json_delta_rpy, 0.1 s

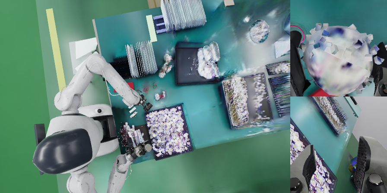R 429 -130 213, 89 44 12, 17 -57 80, 39. L 424 191 72, 24 -4 -97, -78 -61 -16, 62. Camera 440 71 1373, 2 12 -99, 98 -19 0

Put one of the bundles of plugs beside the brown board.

{"right": {"grip": 0.33}, "left": {"position": {"x": -1.2, "y": -0.9, "z": -0.2}, "rotation": {"roll": 0.0, "pitch": 0.1, "yaw": -0.1}, "grip": 0.43}}
